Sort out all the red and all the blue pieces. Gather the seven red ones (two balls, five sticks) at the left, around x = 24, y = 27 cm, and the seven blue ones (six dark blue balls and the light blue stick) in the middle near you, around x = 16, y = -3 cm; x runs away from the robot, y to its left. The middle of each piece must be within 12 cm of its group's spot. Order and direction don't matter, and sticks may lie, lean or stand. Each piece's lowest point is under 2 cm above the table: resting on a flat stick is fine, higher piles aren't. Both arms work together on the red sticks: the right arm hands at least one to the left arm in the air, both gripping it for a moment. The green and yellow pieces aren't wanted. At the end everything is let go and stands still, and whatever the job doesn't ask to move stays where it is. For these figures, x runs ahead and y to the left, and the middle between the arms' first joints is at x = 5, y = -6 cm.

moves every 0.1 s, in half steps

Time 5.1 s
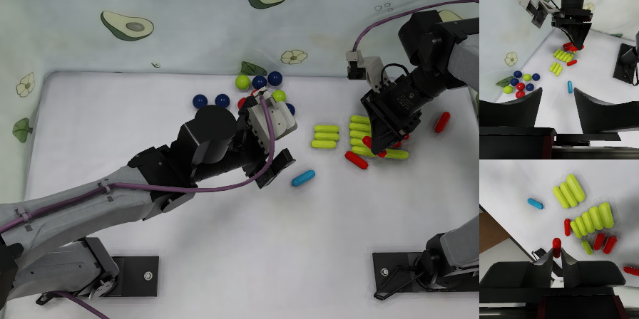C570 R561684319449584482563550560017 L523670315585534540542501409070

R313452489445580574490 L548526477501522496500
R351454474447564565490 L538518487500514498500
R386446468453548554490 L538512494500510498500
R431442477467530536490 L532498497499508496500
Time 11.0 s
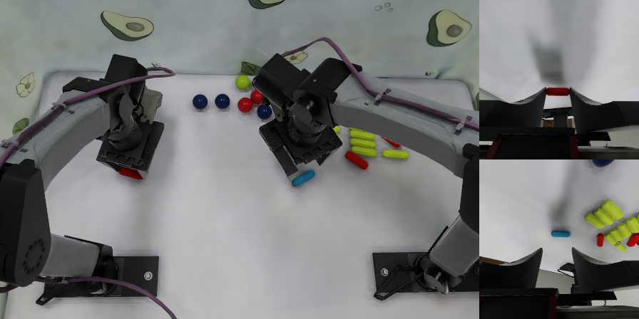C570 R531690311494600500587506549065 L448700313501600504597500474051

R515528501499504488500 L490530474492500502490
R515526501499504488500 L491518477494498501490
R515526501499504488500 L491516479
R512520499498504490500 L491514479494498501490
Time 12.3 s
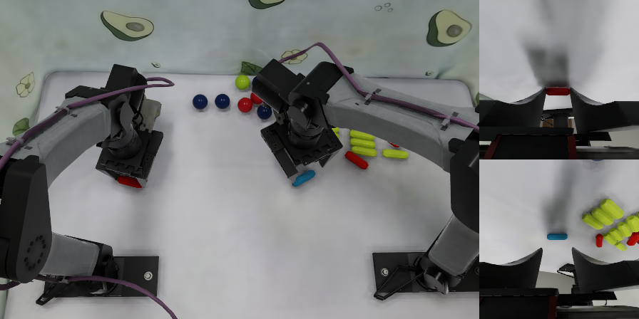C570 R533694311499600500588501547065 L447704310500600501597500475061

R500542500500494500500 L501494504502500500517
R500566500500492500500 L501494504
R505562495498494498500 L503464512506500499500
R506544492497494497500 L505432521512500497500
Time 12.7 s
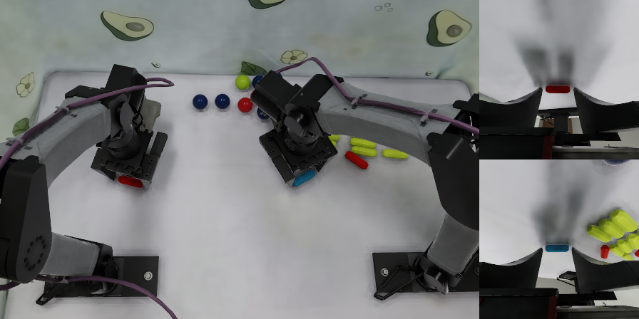C570 R533702311499600500588501547065 L447703309500600501597500475070

R502518498 L513404530518504496500
R498506500 L521390540523508493500
R498504500500496502460 L539410557533514491500
R498504500500498502460 L553434570542520486500
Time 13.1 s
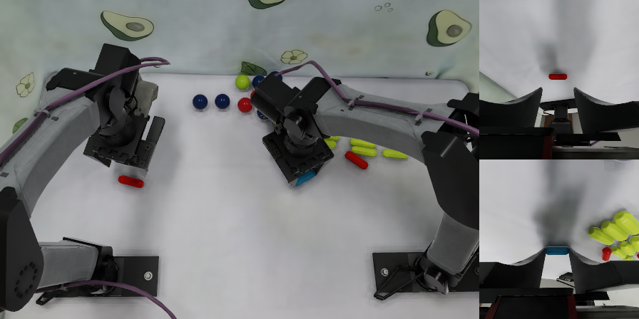C570 R533704311500600499588501548051 L449689314503599510596500472070

R500504500500498502460 L571458580549530483477
R500504498500496500460 L581466584552536478477
R491478506506498507460 L590466590555540473487
R481452517511498512490 L593470586555542471500
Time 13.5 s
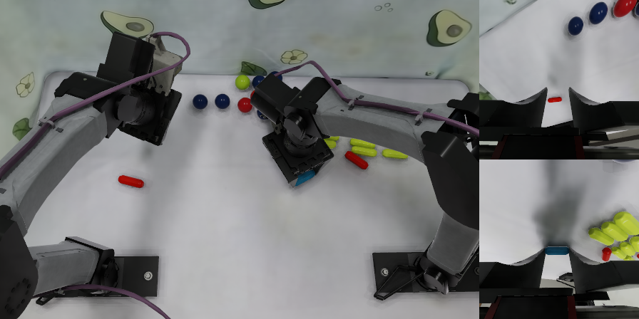C570 R533704311500600499588501548051 L460685329516591537591501458047

R482418510511498512490 L592488582551544470500
R483382506511498512490 L589502578544544469500
R460374485512496516490 L581508570536542469500
R441388464512494518490 L575518561530540471500
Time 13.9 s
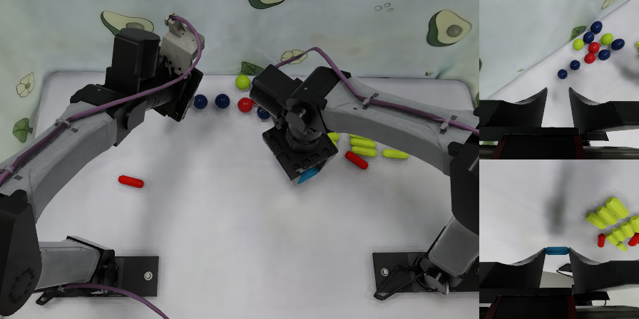C570 R531693308499600500586501551051 L476682349544566561580503440047

R431446423506494509490 L562522537519534477500
R430494399500498502490 L544520521511528483500
R444532414498502500490 L528530504502520489500
R464560439497508497490 L518536498501512494500
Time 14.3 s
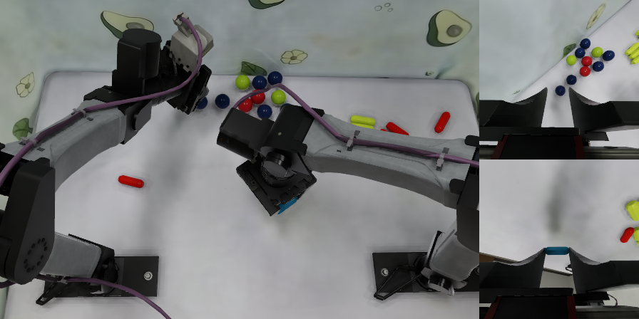C570 R520692293497600501581502558051 L482685355557555561572502431047

R487572468497512495490 L510538492497508497500
R501568485497512495490 L506534492496506499500
R501540494498508498490 L507520494496504499500
R502518498500506498490 L505512497
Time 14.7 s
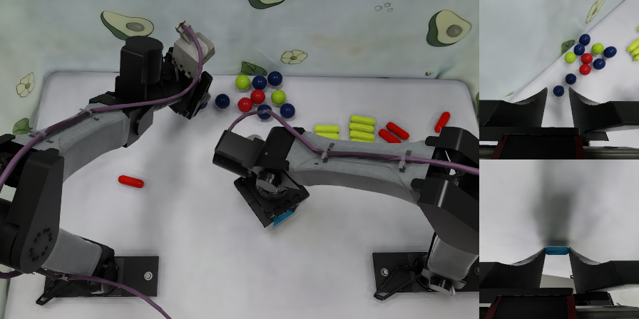C570 R520703290500600499583501555051 L482689354558555560571501430047

R498504498 L505508497
L505508497
L505508497
L505508497
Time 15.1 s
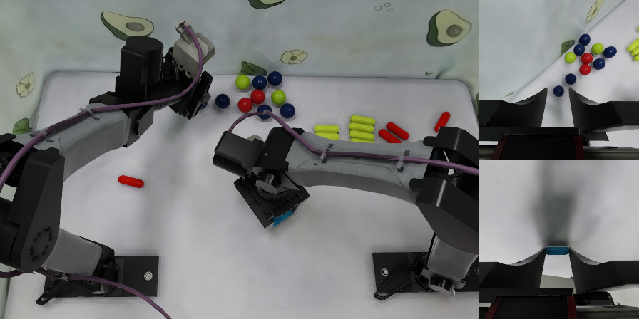C570 R520703290500600499584500555051 L483689354558556559571501430047

L503506497
L503504497
hold
hold
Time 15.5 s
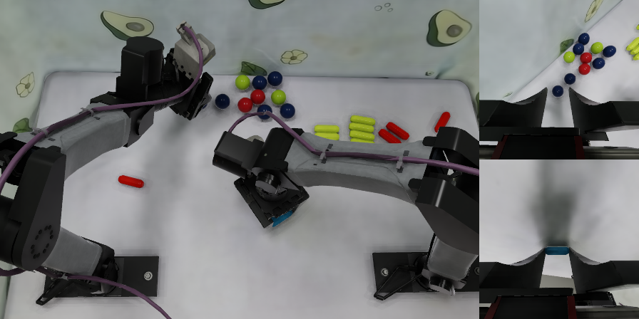C570 R520703290500600499584500554051 L483689354559556559571500429047

hold
R498496502500500502520 L500510500
R498494502500500502520 L498518500
R497494503500500502518 L498544498
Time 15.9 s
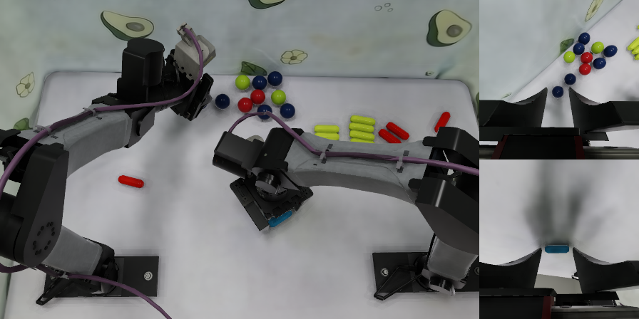C570 R520703290500600499585500553070 L483691354559555559570501429047

R497492503 L496564499
R487454507504500509500 L495560495
R480414511505500515500 L494546493495500503500
R485388516508498517500 L496516501498500500460
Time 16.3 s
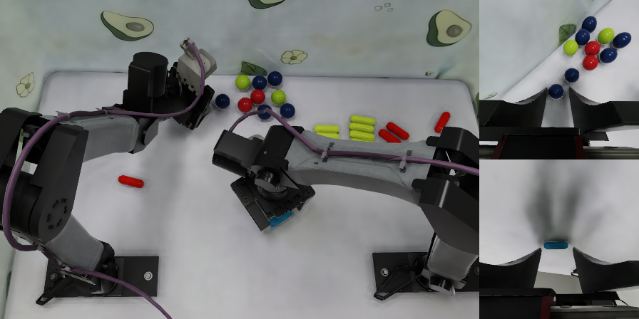C570 R521700290501600499585499553071 L483700353559556558570499429040

R488374521509498521500 L497502505502500500460
R532410532507492513500 L497498505502500500467
R570452539503488505500 L497498503500498502467
R610476559502482502495 L497498503500498502467
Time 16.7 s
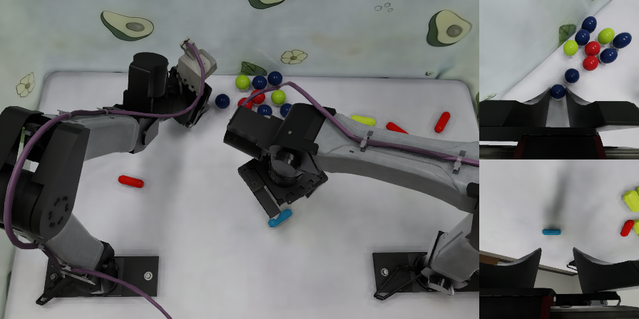C570 R523688293496600501584502554071 L483700353559556558570499429033

R634484566503476497495 L497498505
R637480572504470499500 L499454515506498499490
R638478574506464501500 L503410524512498497490
R639480573506462499500 L506380509512498499490
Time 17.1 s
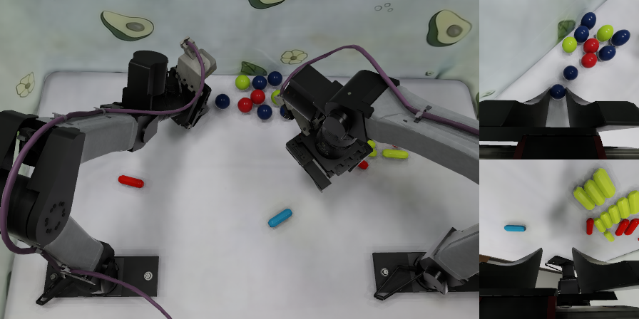C570 R547687307499600501580500559066 L482699351558560555570497429033

R641482571506460499500 L511352504516500498490
R638484577505460497500 L518386453506500507490
R636484584505458497500 L526432404495502513490
R636488584503458497500 L535464365484502522490
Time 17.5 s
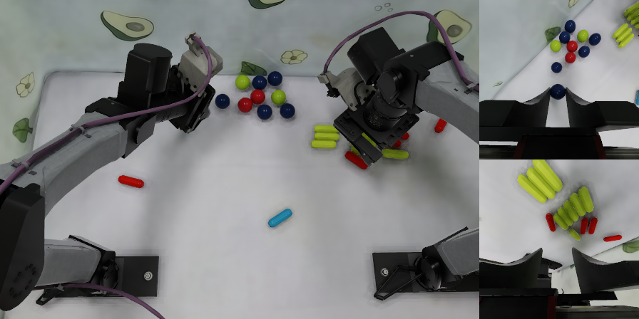C570 R570687320500600503574498567066 L485686339556566550567498426033

R634490585503456497500 L532480349481500525490
R634492587503456497500 L534478351481496525490
R634492587503456497500 L538472358484492522490
R628492586506458499500 L537484365485488524490
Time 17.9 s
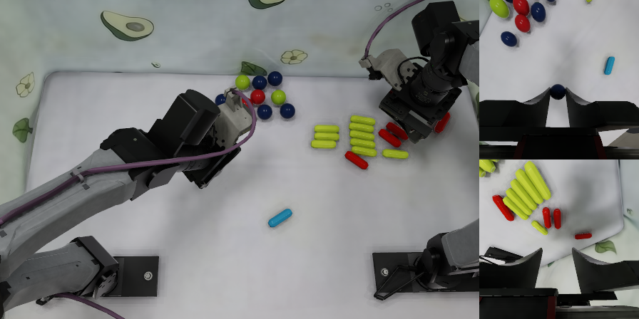C570 R592687332501600502565498576066 L491688308545583531560497420033

R621492581506460499500 L538490370484486522490
R592494563506466499500 L530512405489482517490
R567496551506472499500 L520538434492480512490
R534514523500478502500 L508556472497480507490
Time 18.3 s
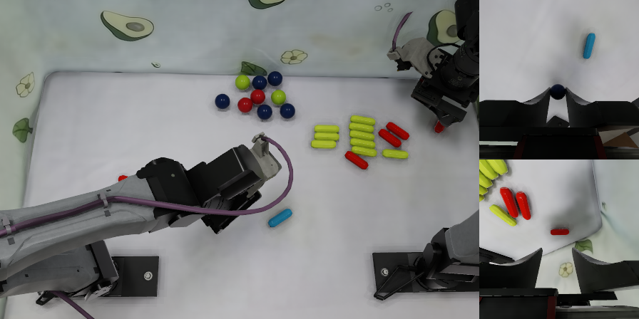C570 R607689340503600503555496584066 L496692290535590524561497421033

R518530506498486502500 L500566490501484504490
R508530498497490503500 L494550499503488503490
R504526491495494503500 L494530499503492503490
R504516491497496503500 L498510502504494501490
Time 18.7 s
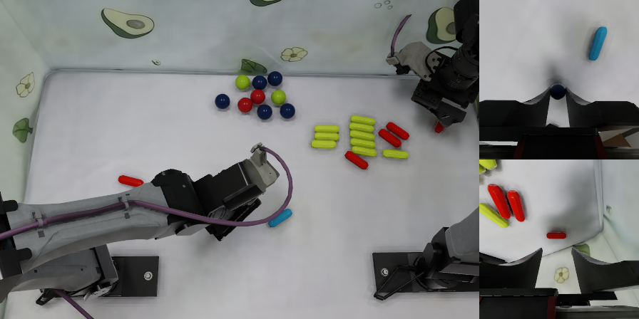C570 R608693341503600502551497586066 L495700289533591524564497423033

R505508493 L498502502504494501490
R505506493 L498500502504496501490
R505504495
R505502495
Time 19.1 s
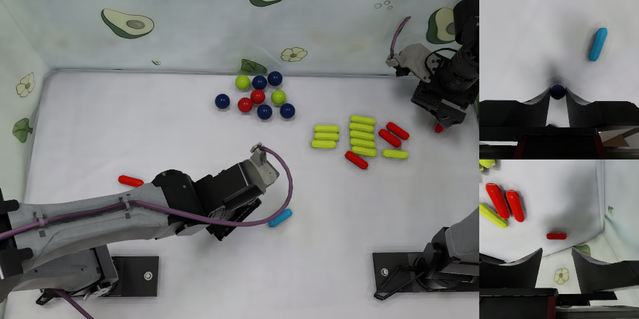C570 R608693341503600502551497586066 L495700289533591524564497424033

R503502495
hold
hold
hold
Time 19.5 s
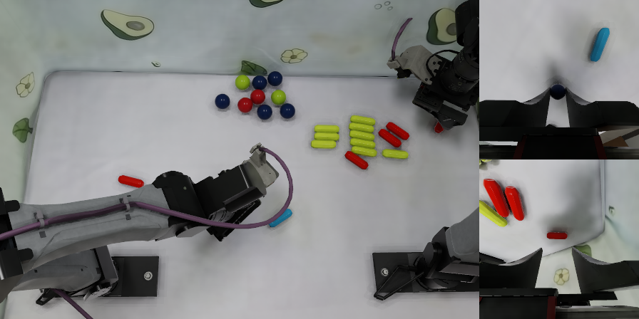C570 R609694340502600501550498587066 L495700289532591526565499424033

hold
hold
hold
hold
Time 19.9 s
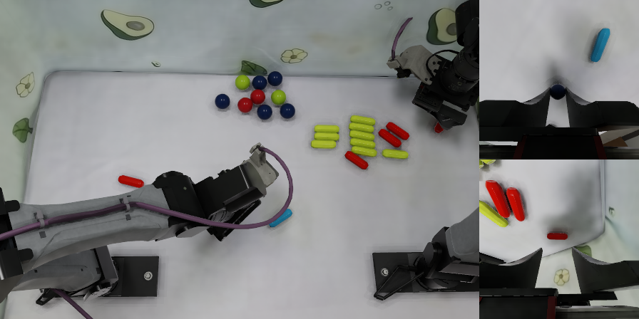C570 R608694340501600501550498587066 L495700290532591527566499425033

hold
hold
hold
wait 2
R500506502 L502498500500500498520
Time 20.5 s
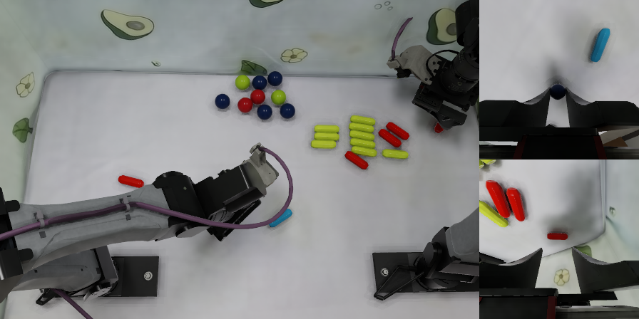C570 R608694341501600502550498587066 L495700290532591527566499425033

R500514502 L502496500500500498520
R500540500 L502496500500500498517
R500562500 L502496500
R499562494 L509476504503500495500
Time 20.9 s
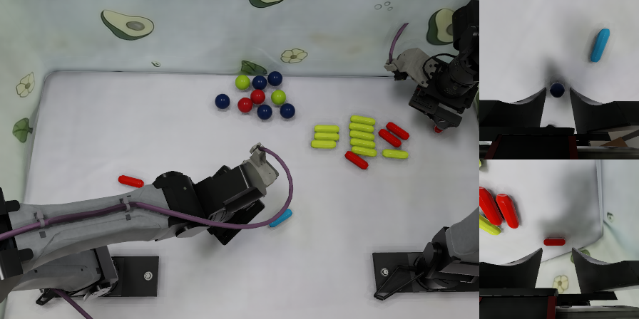C570 R609699342502600505550494586066 L495700290532591527566499425052

R498554490492500502500 L518458508504500491500
R498534490492500502500 L516440507504500491500
R499520496 L518426508504500489500
R499514496496500501460 L521420510504500489500
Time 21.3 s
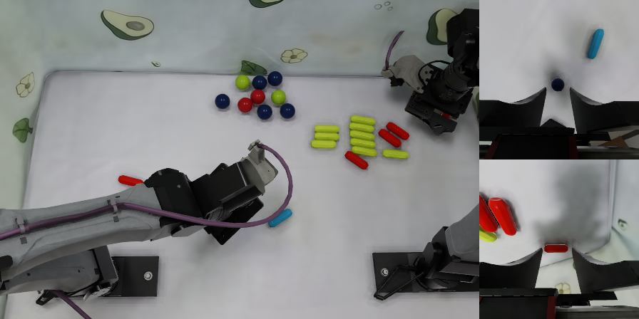C570 R608703341501600504550496587059 L494695289533591527565499424052

R499514496496500501460 L521420510504500491500
R499514496494500501460 L522436514496496493500
R499514496494500501460 L525450519490494492500
R501500504498500500460 L539450534474488483500
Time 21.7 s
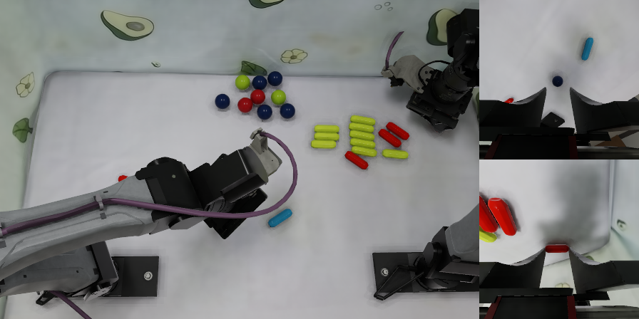C570 R608703341501600504550496587052 L496686291534591526567496426052

R501488512 L548448549460484478500
R498452509500500502490 L565440559447482467483
R496418509 L577434561437482457483
R465406498513498513490 L583430561433484447490
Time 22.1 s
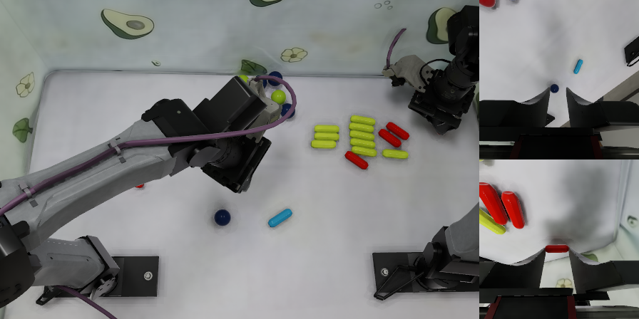C570 R608701339500600497550502587052 L502680302541591512575475439035

R436404490524496525490 L587430558431486442500
R386410478537492547490 L588428556436488434500
R347426467543488564490 L588428556439490430500
R316440455542484579490 L581432549448492434500
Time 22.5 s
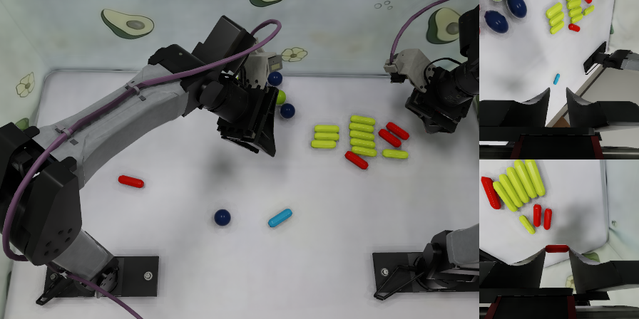C570 R593688334478596515546497589052 L516673316568573492566435463035

R305442452540484587490 L569436542453496439500
R299444445535484593490 L548446524463500455500
R297444437531484593490 L532454515472502467500
R301448428524484595490 L525478501479502480500
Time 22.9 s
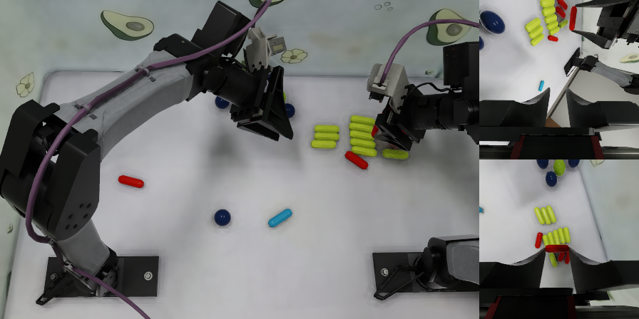C570 R563682330439571535539489591052 L523668320581557484552418476035

R307452416515484595490 L525500494483502487500
R339462415502486582490 L536518488486502493500
R375478418486488567490 L545534482485502497500
R427490441479494542490 L538534477484502502500
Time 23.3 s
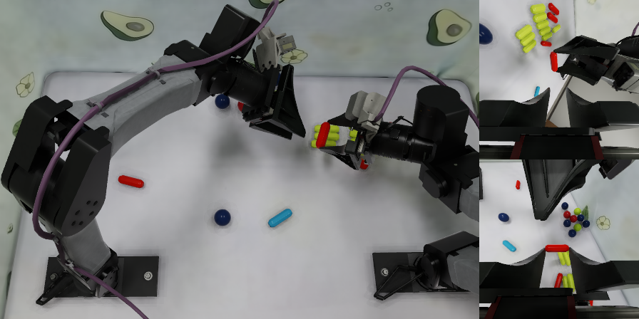C570 R538676321413534535533489594052 L529669320584552484548415477035

R463496461476500522490 L525530482484500504500
R483494479484502512490 L511520495490498502500
R490488490494502508490 L504516499492500502500
R494490493495500505490 L502516498492500502500
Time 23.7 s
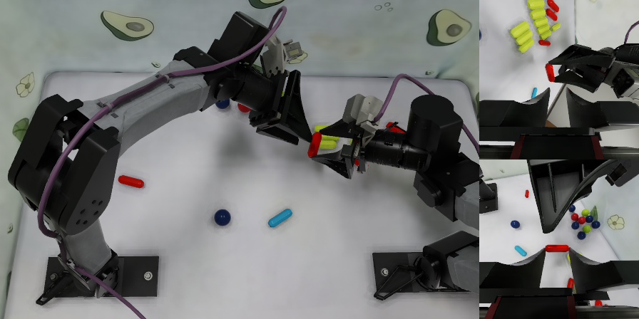C570 R535677318411532533534499594052 L531670319584552483548415479035

R494490493 L502516498494502501500
R495488495 L502516498494502501500
R495490495 L500516498494502501500
R495490497 L500512498
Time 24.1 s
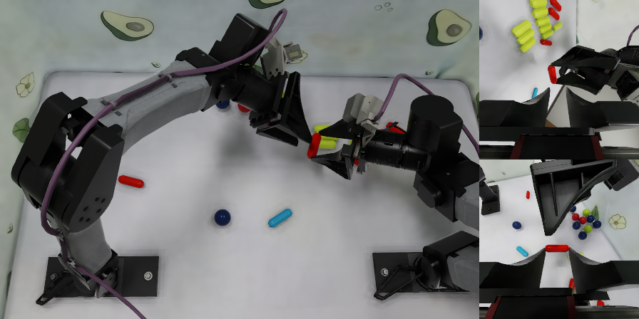C570 R535676318411531532534501594052 L531672319583552482549415481035

R498492498 L500504498
R498494498
R498496500
hold
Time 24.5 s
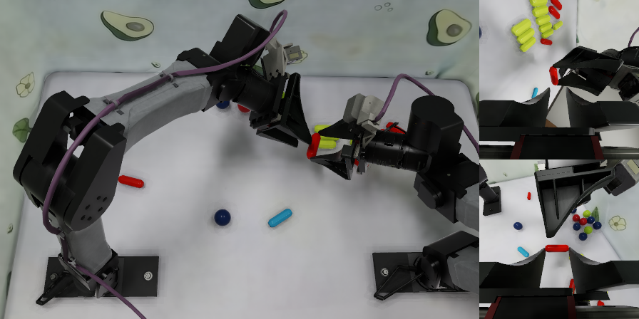C570 R535676317410531532534500594052 L531672318583552481549415481035

hold
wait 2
L497502503498498502500
L495506505495494503500
L490510510487490507500
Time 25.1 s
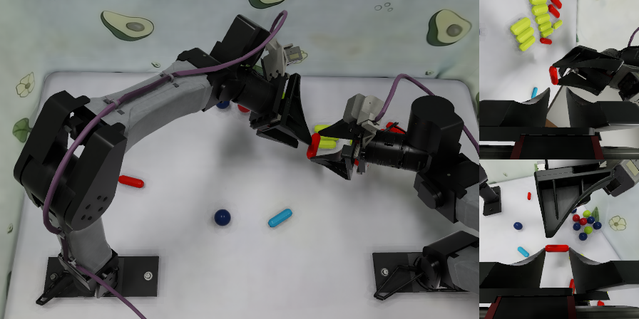C570 R535676317410531532534500594052 L531672318583552481549415482035

L487514513481486508500
L499518506485488507500
L514516499489492505500
L533524491495496503500
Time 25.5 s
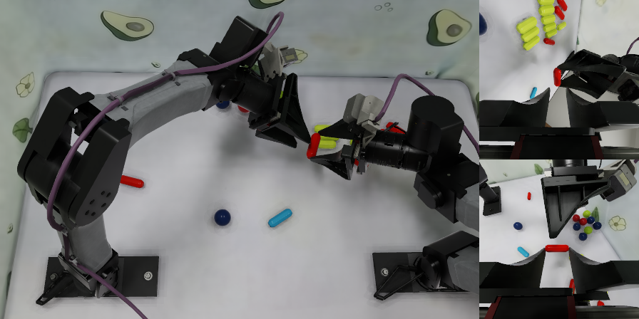C570 R535676317410530532534500594052 L531674319583552481551415490035

L544532488497496503500
L538530487497496505500
L523524493495496507500
L511512502497494505500
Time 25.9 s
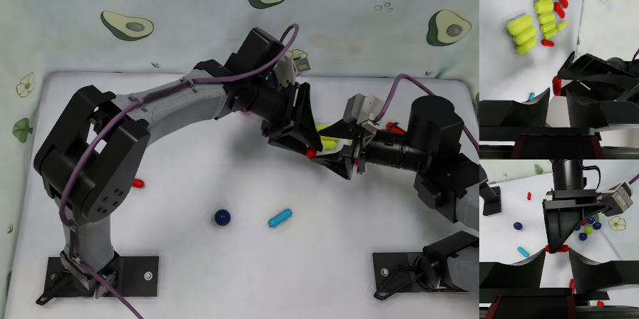C570 R535676317410530532534500594052 L536678317583552479551415491035

L506506507501494504500
L505502505
L503502503
L503502503
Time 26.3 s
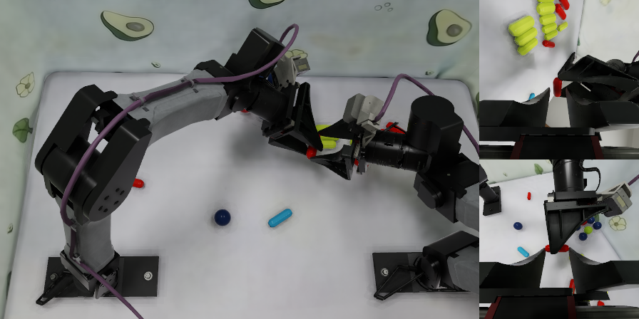C570 R535676317410531532534501594052 L537679317583552480552415492035

L503502503
L502500502
hold
L502498502500498500465
